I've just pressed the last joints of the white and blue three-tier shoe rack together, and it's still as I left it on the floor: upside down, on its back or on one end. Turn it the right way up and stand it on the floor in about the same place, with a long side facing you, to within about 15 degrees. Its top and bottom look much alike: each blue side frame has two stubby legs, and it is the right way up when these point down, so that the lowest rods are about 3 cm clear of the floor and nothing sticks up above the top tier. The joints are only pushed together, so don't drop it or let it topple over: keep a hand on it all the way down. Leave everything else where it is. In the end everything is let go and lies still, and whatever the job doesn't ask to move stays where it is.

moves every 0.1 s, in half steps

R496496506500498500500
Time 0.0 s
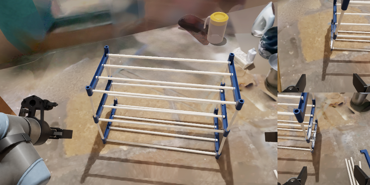C549 R598659336503587549600500493088 L417661347503587549600502490088

R483482527500490498500
R465462558498480498500
R441438597498466496500
R417420638498452494500
R395408679498438492500
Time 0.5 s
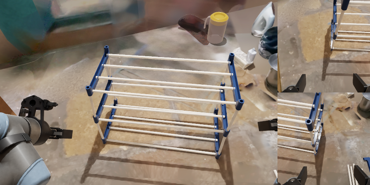C549 R592653346499587549600498506088 L417661347503587549600502490088

R373406719500428492500
R397430679502442494500
R382438702504436492500
R371452723506430492500
R395466681506442494500
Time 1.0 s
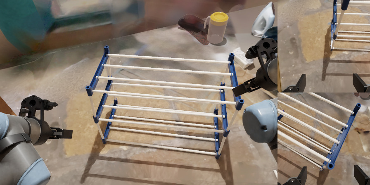C549 R575642375486588546592494539088 L417661347503587549600502490088

R378478708508434494500
R369494727510428494500
R393500684508442496500
R382516700510438496500
R378534706512434495500
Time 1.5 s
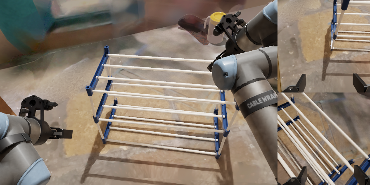C549 R557641406474586543574490566088 L417661347503587549600502490088

R372550715516432495500
R400546667512446497500
R404554657514448497500
R415558636514454497500
R424556622512458497500
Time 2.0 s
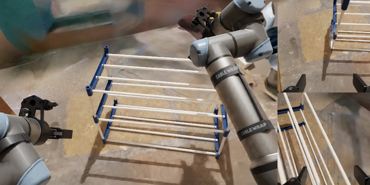C549 R542648432463584539552483584088 L417661347503587549600502490088

R439548595510466498500
R459534564508476500500
R474522537504486500500
R487512519502492500500
R493504510
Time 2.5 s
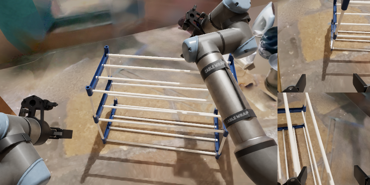C549 R536653441459583538541480589088 L417661347503587549600502490088

R496502506
hold
hold
hold
hold
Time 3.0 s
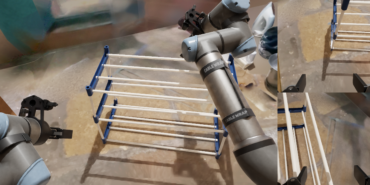C549 R535653442459583537540480589088 L417661347503587549600502490088

hold
hold
R490502500500498500463
R478506501502494500463
R466510502502492500463
R458514504502488498490
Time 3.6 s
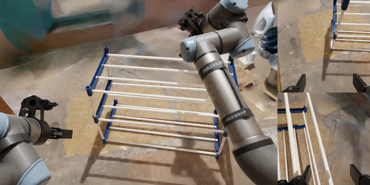C549 R533654442458583537539480590068 L417661347503587549600502490088

R456516504502486498475
R454520506502486498491
R454520506502484498500
R454520506502484498500
R456524506502482498500
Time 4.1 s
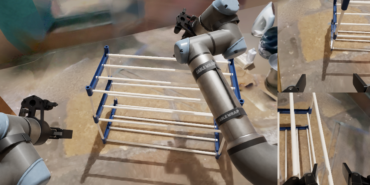C549 R526657443456583535532478592051 L417661347503587549600502490088

R458526508504482498500
R458528508504480498500
R460528508504480498500
R470520507502484498500
R472522507502488498500
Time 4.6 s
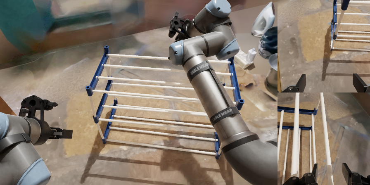C549 R521660444454583532523476595051 L417661347503587549600502490088

R476522507502490498500
R478524507502492498500
R480524509502492500500
R480522509502492500500
R482522509500494500500
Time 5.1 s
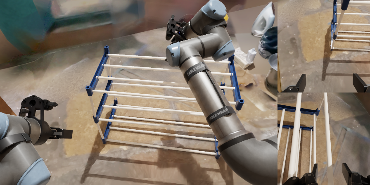C549 R518664445453583530518476595051 L417661347503587549600502490088

R484520507
R486516507
R488514505
R490514504
R490514504
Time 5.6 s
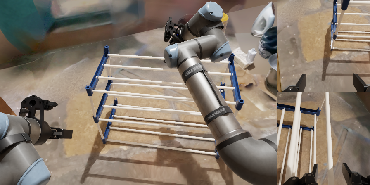C549 R516666446453583529517476596051 L417661347503587549600502490088

R492514504
R492516504
R494514504
R494514504
R494512504
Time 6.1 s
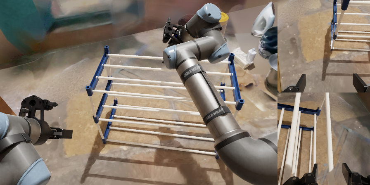C549 R515668446453583529517476596051 L417661347503587549600502490088

R496512504
R496510502
R496510502
R496510502
R496510502
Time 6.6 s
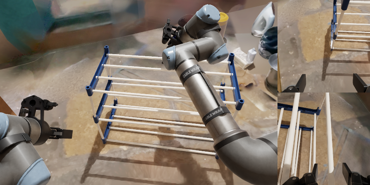C549 R514669447453583529517476596051 L417661347503587549600502490088

R496510502
R496510502
R496510502
R496510502
R496508502
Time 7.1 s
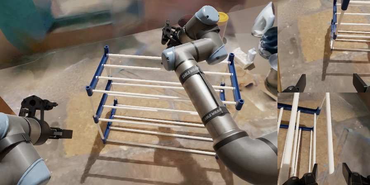C549 R513670447453583529517476596051 L417661347503587549600502490088

R498506502500498500460
R498506502500498500460
R498504502500498500460
hold
R500500500500500500462
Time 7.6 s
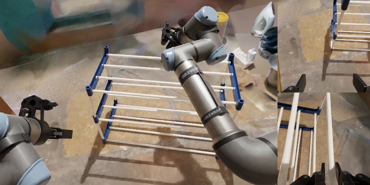C549 R513671447453583529516476596018 L417661347503587549600502490088

R500500500500500500478
R502500500500500500488
R502500500500500500488
R502500500500500500488
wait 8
R500490506504500498490
R503480514510500498490
R503470520514502497490
R501460526518500497490
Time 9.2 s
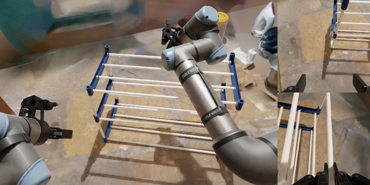C549 R514670449454583531516473595013 L417661347503587549600502490088

R501454528520500497490
R499458522518500499490
R501458524518500497490
R501458526520500497490
R501454530522500497490
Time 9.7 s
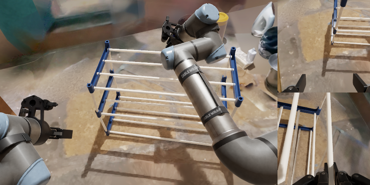C549 R514665452455581538516465592013 L417661347503587549600502490088

R502452532522500497490
R502450534524500497490
R502452532522500497490
R502458534522500497490
R502462536524500497490
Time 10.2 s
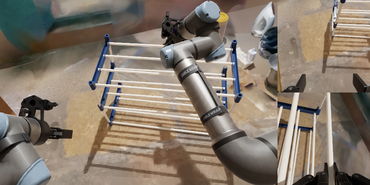C549 R515659457457577547515455588013 L417661347503587549600502490088

R504462538524500497490
R504462540526500497490
R504462542526500497490
R502468534522500497490
R502470534522498497490
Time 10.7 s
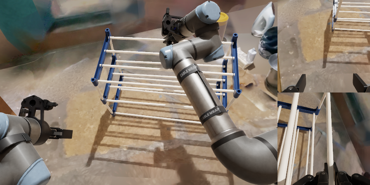C549 R516655463458572556514444582013 L417661347503587549600502490088

R502472536522498497490
R502472540526496497490
R504472542526496497490
R504472540526498499490
R506474538526498499490
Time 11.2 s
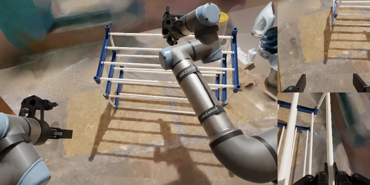C549 R517651468459565563512435575013 L417661347503587549600502490088

R506476536526498499490
R504480534526496497490
R503484530526496497490
R503484528524496497490
R503486522520498497490
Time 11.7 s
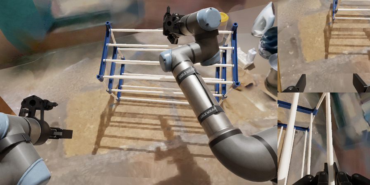C549 R518649473459557571509426566013 L417661347503587549600502490088

R501488520516498499490
R501492520512498499490
R501492518510498500490
R501494518510498500490
R501492516508498500490
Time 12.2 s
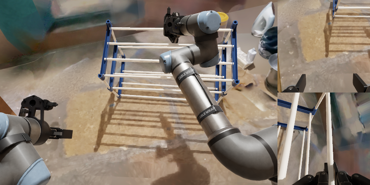C549 R518648476458554574508422562013 L417661347503587549600502490088

R501492516508500500490
R501492514508500500490
R501490512506500500490
R501490512506500500490
R500490510
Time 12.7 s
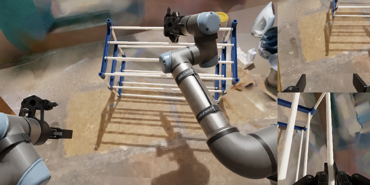C549 R519648478459552575508420560013 L417661347503587549600502490088

R500490510506498500490
R500490510
R500490510506498500490
R498492508
R498492508
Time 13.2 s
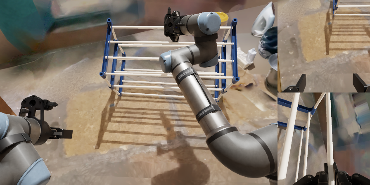C549 R519648479458551576507419558013 L417661347503587549600502490088

R498492508506500502490
R498492508
R500490508
R500492508
R500492506
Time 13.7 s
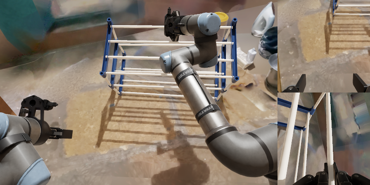C549 R519648480458549576507418557013 L417661347503587549600502490088

R500492504
R498492502
R498492502
R498492500
R498494500
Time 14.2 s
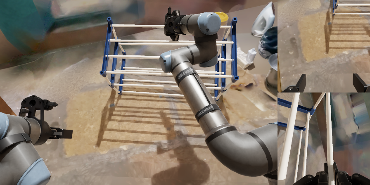C549 R519647481458549577508418556013 L417661347503587549600502490088

R498496500
hold
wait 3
R497500488504500498490
R497500476506500498490
R496500464510500498490
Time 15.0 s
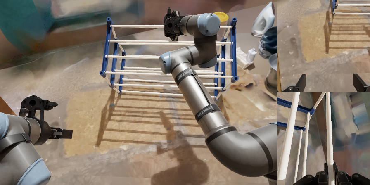C549 R519648480458548577507417555013 L417661347503587549600502490088

R496492456512500497490
R496492462510500500490
R496494460510500500490
R496494458510500500490
R496496454512500497490
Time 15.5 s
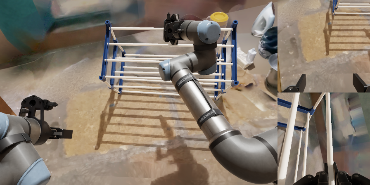C549 R518647474458544580507414551013 L417661347503587549600502490088

R496496452512500497490
R496496450512500497490
R495496448512500497490
R498498460510500498490
R498498460510500500490
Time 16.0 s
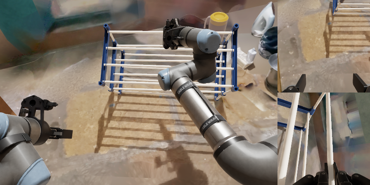C549 R517647468459539582506411545013 L417661347503587549600502490088

R498500458510500500490
R498500456510500500490
R496500452510500498490
R496502450512500497490
R496502450512500497490
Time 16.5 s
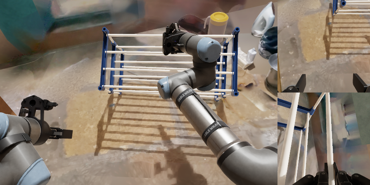C549 R516647461459535584505409541013 L417661347503587549600502490088

R495502448512500497490
R498502458510500498490
R498502458510500500490
R498502458510500500490
R498504456510500500490
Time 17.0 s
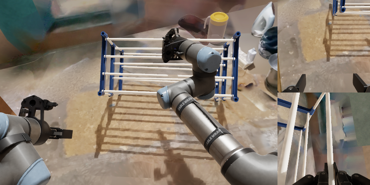C549 R515647455459531586504407535013 L417661347503587549600502490088

R496504452510500498490
R496506450510500498490
R496506450510500498490
R496506450510500498490
R496504458510500498490
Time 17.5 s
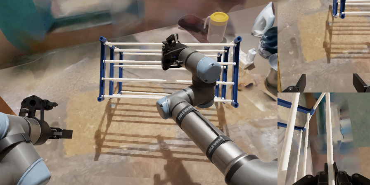C549 R514648448459526587504405530013 L417661347503587549600502490088

R496506458508500500490
R496506458508500500490
R496508454508500500490
R496508452510500500490
R496508450510500498490
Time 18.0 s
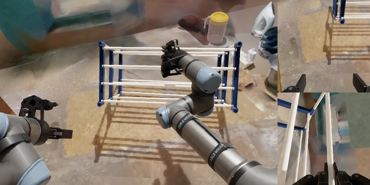C549 R513649442459523588503404526013 L417661347503587549600502490088

R496508450510502498490
R496508450510502498490
R498508458508502498490
R498508460506500500490
R498510458
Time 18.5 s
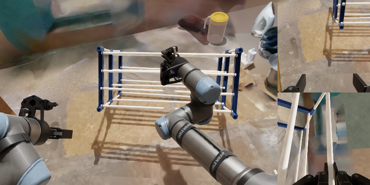C549 R513651435460519590502402522013 L417661347503587549600502490088

R496512456504500500490
R496514454
R496514452504500500490
R496514452
R496514450504500498490
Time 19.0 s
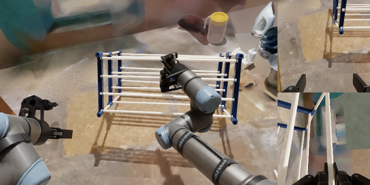C549 R512653429460517590503402520013 L417661347503587549600502490088

R496512460
R496514460
R496514460504500500490
R496516458
R496518454
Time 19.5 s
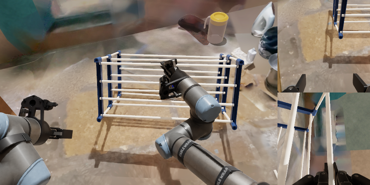C549 R511655423460516590502402518013 L417661347503587549600502490088

R496520454
R496520452
R496520452502500500490
R498516460
R498518462
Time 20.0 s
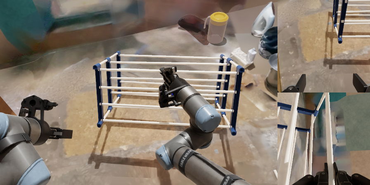C549 R510657416459515590502401517013 L417661347503587549600502490088

R498518462
R498520460502500498490
R496522458
R496524456
R496524456502500498490
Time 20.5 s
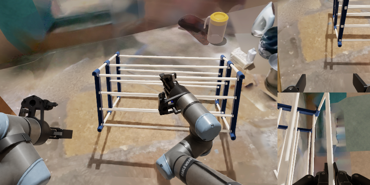C549 R509660410459514590502401516013 L417661347503587549600502490088

R496526454
R498522462
R498522464502500500490
R498524464
R496526462
